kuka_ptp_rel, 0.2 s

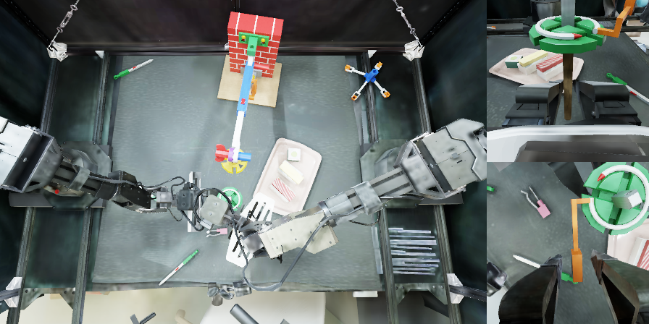R joints 23 17 -8 -15 72 55, -147 -15 168, 17 23 -96, 88 -47 4, 24. L joints -21 15 50 -27 -53 13, -86 18 97, 0 -96 -27, -100 0 -2, 10. Camera -165 -10 877, 23 -1 -97, -1 -100 1

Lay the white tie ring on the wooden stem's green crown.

R: PTP_REL {A1 -0.02, A2 -0.21, A3 0.02, A4 0.03, A5 0.16, A6 -0.06}
R: GRIP(25.4)
L: GRIP(0.0)
